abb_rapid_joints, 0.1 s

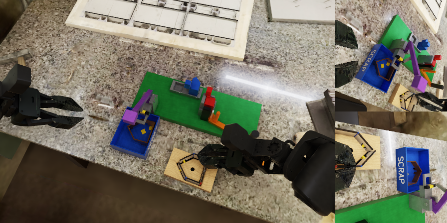R joints 124 -133 -106 -114 -41 42 28, 391 3 63, 6 65 -75, 100 -9 -1, 4. L joints -29 101 -56 -107 58 0 -40, 390 361 140, 35 -61 -71, -87 -50 0, 24. Camera 168 42 796, 41 12 -90, 27 -96 0
T_ROB_R: MoveAbsJ [123.7,-133.2,-105.6,-114.0,-40.7,42.0,28.2], vmax, fine, tool0;
T_ROB_R: g_MoveTo 3.7;
T_ROB_L: MoveAbsJ [-29.4,101.0,-56.5,-107.5,57.6,-0.1,-39.9], vmax, fine, tool0;
T_ROB_L: g_MoveTo 23.7;

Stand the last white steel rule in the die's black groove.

T_ROB_R: MoveAbsJ [124.1,-133.3,-105.2,-113.6,-40.4,41.7,28.0], vmax, fine, tool0;
T_ROB_R: g_MoveTo 0.0;
T_ROB_L: g_MoveTo 24.0;
